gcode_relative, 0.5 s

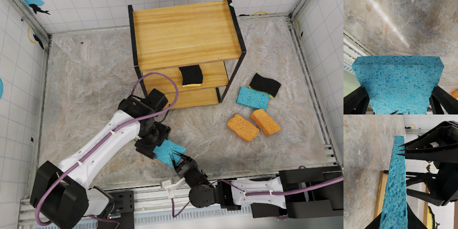R 140 53 118, 80 55 -23, 19 12 97, 8. L 166 94 117, -26 -24 -94, 81 -58 -8, 68. Camera 28 58 873, 32 -2 -95, -9 -100 -1

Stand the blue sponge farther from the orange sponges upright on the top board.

T1 G91 G1 X-0.5 Y0.1 Z0.2 A0.0 B0.0 C0.0 S2.7
T2 G91 G1 X1.3 Y2.5 Z6.8 A0.1 B0.1 C0.0 S95.8
